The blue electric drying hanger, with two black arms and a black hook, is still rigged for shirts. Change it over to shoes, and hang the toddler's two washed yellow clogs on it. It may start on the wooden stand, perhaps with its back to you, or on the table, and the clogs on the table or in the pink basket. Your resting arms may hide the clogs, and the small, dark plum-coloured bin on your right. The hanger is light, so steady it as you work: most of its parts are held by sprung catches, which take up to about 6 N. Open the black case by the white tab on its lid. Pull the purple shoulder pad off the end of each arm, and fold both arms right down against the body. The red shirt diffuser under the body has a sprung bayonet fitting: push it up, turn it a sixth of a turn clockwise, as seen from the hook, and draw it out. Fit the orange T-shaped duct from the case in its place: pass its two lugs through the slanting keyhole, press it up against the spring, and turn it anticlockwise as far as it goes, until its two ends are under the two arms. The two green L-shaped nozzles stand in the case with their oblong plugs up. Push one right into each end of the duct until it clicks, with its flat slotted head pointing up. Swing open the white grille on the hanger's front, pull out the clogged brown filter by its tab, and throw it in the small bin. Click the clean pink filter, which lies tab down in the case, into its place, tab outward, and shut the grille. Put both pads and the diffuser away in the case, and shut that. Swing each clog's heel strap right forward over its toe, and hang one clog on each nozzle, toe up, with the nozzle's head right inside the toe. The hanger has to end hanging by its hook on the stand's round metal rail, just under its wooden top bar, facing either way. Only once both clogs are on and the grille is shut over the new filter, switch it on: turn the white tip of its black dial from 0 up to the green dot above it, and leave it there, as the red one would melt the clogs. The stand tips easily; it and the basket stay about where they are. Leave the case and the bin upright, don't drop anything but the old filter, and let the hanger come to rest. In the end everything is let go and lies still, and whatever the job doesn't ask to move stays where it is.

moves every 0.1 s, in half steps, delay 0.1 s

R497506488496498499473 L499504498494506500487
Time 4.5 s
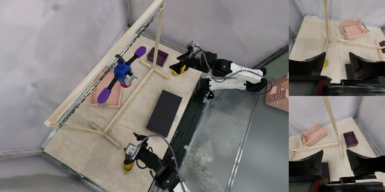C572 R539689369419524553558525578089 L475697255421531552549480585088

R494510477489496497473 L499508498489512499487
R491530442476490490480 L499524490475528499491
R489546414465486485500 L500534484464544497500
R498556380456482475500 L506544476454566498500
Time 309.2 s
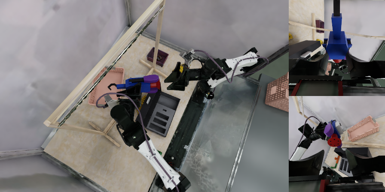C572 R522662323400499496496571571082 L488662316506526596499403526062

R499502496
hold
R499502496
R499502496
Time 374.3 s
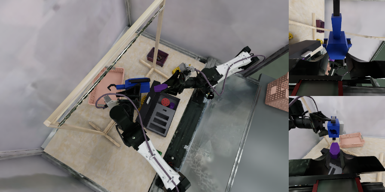C572 R518665321401489496493528596034 L488662316506526596498404526062

R507428517501494487490
R502436514502494483490
R501448512500494484490
R487446512501494487490
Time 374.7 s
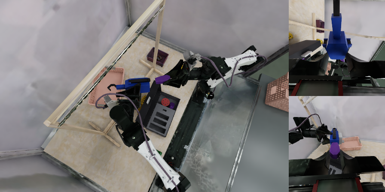C572 R518651325400491496494528596034 L488662316506526596498404526062

R474448509499494488490
R469456506499494490490
R452466499498494492490
R438476494496492495490
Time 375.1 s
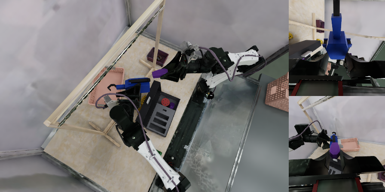C572 R513644327400495496495527596034 L488662316506526596498404526062

R451484495497494497490
R454504490497494497490 L500498500
R465522485498494499490 L500492500502500501490
R479536483496494495490 L502482499507500502490
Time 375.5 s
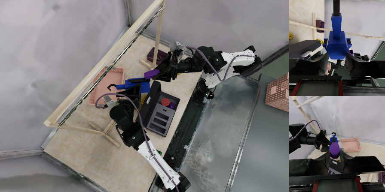C572 R504645326400501495495526596034 L488662316506526596498404526062

R485558481499494490490 L502472501511502503490
R492580479502494483490 L504460501516502506490
R499604480503492472490 L506446500521504507490
R502618479505492465490 L508440500523504508490
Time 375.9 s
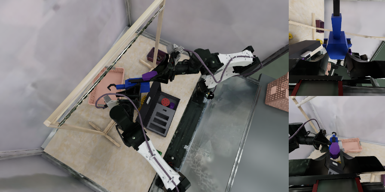C572 R503647325400498494494527596034 L488661316506526596498403526062

R504634476507492459490 L508432500525504510490
R506634476509492456490 L508430500525504510490
R506634476508490454490 L511428501527506509490
R501608479506492461490 L506442500521504509490
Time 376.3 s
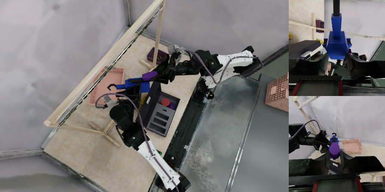C572 R503647325400495495494527596034 L488661316506526596498403526062

R497584482504492470490 L504458501516502506490
R499554488502494479490 L502472501512502505490
R498526492501496487490 L502486499507502502490
R499504496498496492490 L500496500502500501490
R515486502498496494490 L500502500501500502490
R529470507497498497490 L499506498
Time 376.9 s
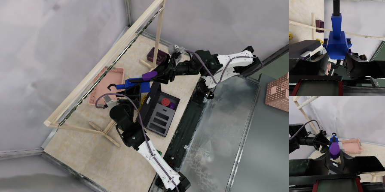C572 R503647325400496495494527596034 L488661316506526596498403526062

R530468504 L499506498498500501490
R543470505 L499506498
R551472505495498504490 L499506498
R555474504495498505490 L499506498
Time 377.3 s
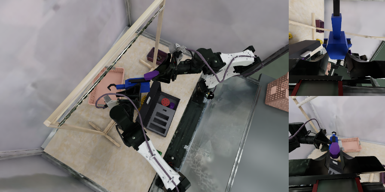C572 R506646326400499495495527596034 L488661316506526596498403526062

R549478505495498505490 L499506498
R535490501 L499506498
R525506499 L499506498
R520516497 L499506498
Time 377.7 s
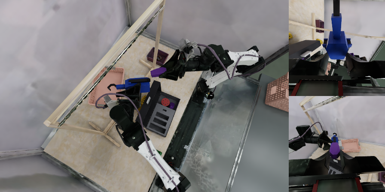C572 R513641327400495494493527596034 L488661316506526596498403526062

R522518496 L499506498
R524514498 L500506500
R525508499 L500504500
R517506502 L500504500
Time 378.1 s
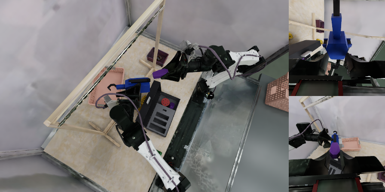C572 R515644326400496492492527596034 L488662316506526596498404526062

R511504503
R505506505
R503506503
R503506503
R503506503
R503506503
R503506503
R503506503
R503506503
R505504503
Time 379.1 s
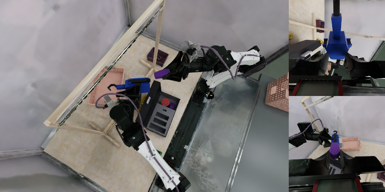C572 R516644326400497493492527596034 L488662316506526596498404527062

R505500503
R504498501
R504498501
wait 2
R504506499503498495490
R507512496508494492490
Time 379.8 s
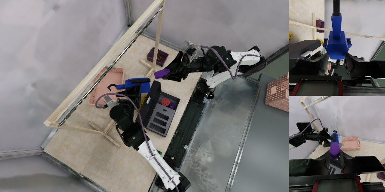C572 R516644326400497493493528596034 L488662316506526596498404527062

R515538494523488477490
R523556494534480466490
R538584488548468450490
R547608481557458437490
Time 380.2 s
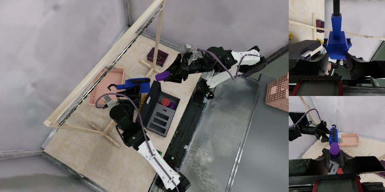C572 R519652326401512488491518598034 L488662316506526596498404527062

R555638475564448424490
R564658468567440418490
R572668468566436416490
R577664471563432419490
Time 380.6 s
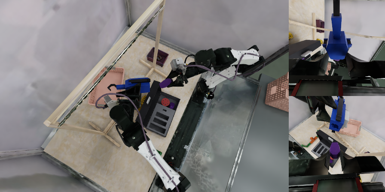C572 R524669323414546479475499597034 L488662316506526596498404527062

R582662475561428419490
R585660483559428420490
R583654494557428420490
R583654502557428420490
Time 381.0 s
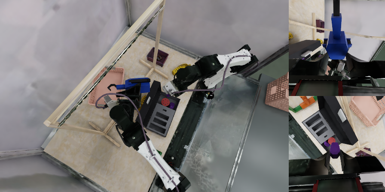C572 R534693319447582476444488582034 L488662316506526596498404527062

R582648513552432424490
R579640518545438428490
R557620518530454450490
R537602513516470469490
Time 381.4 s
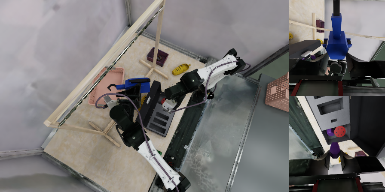C572 R545718319490599490418497556034 L488662316506527596498404527062

R519580507506482486490
R502564499501488496490
R497554497499492498490
R497548497499494498490
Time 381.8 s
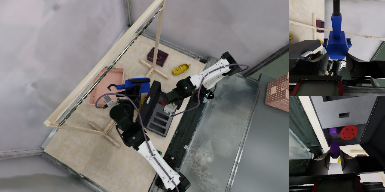C572 R547728321496600493415500552034 L488662316506527596498404527062

R499542496501494496490
R501538498501494496490
R504528499500496494490
R506522500500496494490
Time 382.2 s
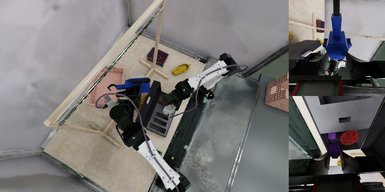C572 R546734320495600492414499551034 L488662316506527596498404527062

R508514500500496494490
R509512502502496493490
R511512503502496491490
R511510503502496491490
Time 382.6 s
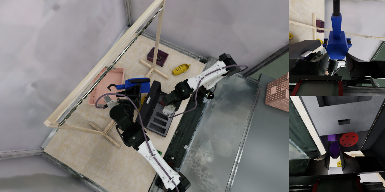C572 R546735320494599492414499551034 L488662316506527596498404527062

R513506503502496491490
R513504501500498492490
R513504503500498492490
R513504503500498492490
R511504503502498491490
R511504503502498491490
R511504503502498491490
R511504503502498491490
R511504503502498491490
R511502503500498492490
R509500502
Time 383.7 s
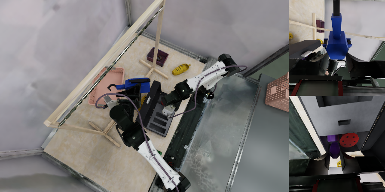C572 R546736320494600492414499551034 L488662316506527596498404527062

R506498500
R508498498
R508498498
R508498498
R508498498
R508498498
R508498498
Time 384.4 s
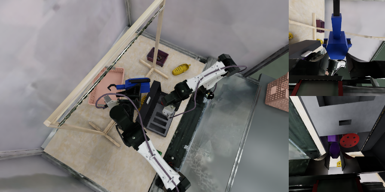C572 R546736320495600492414500550034 L488662316506527596498404527062

R506498498
hold
hold
hold
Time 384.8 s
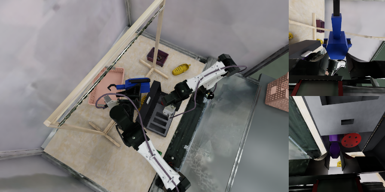C572 R547736320497600491413502550034 L488662316506527596498404527062

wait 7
R498498501501500502514 L496504486497496505490
R498498499501500502513 L493510475494492508490
R498498499501500502513 L489512445487484520490
L489504414483478529490
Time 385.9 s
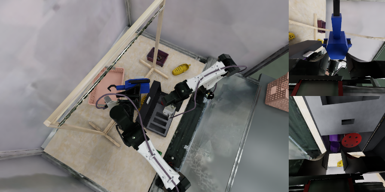C572 R547736320497600491413502550045 L488665315505529595499404529062

R496498501 L483492378481472545490
R496498501 L475488354480468555490
R496484501 L466500344476468558490
R496470499501500504500 L460518345470468558490
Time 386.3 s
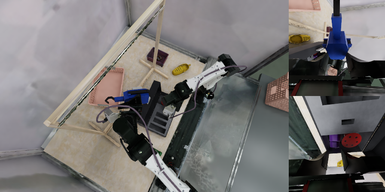C572 R547736320497600491413502550046 L486665299487537592512408538062

R496438499 L455534351468468556490
R496416501501502504500 L454540353465468555490
R488398503504516505516 L454538355468466556490
R483390505505530505516 L452526355469466562490
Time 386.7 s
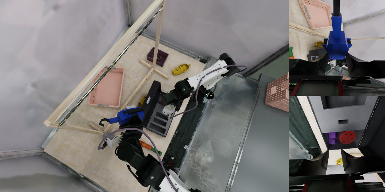C572 R544725318494599490414500550050 L480669274459542581529422555062

R468392498505554511512 L452520355468466565490
R454398492506574513500 L452516355466464565490
R439418488506594521500 L450514356464462566490
R428428486505604528500 L451514358461462569490
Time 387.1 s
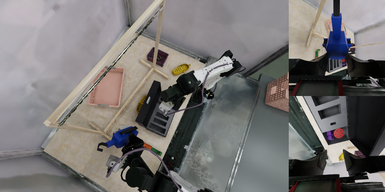C572 R537708315484598490426495567061 L475674255437539567536438570062

R421442482501610541500 L451504360457462572490
R413446478497610551500 L454494363456462574490
R409456477493608560500 L460484368452462573490
R396458475488606570500 L465476373449462572490
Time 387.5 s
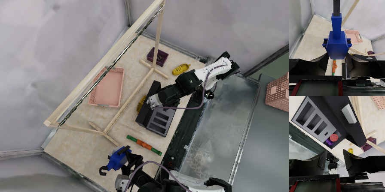C572 R527698312465594501465486593061 L470680232415529544532463587062

R396470483485602575500 L473468393453468563490
R397474489484598579500 L478462411455474556490
R407482494485588573500 L482460441464484543490
R418490502485576566500 L487460460472490535490
